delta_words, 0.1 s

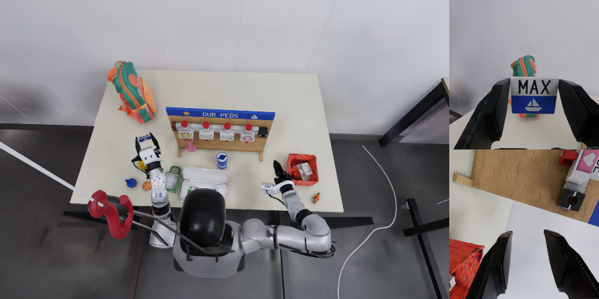R 216 910 397, -22 20 95, -28 -95 14, 31. L -297 811 466, -37 -23 90, 92 0 38, 47. Camera 1069, 1 89 46, 100 -1 0

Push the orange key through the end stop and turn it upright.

R right 18 down 29 near 30 tipnear 5 cw 1 tipright 7 close 1 L right 0 close 45
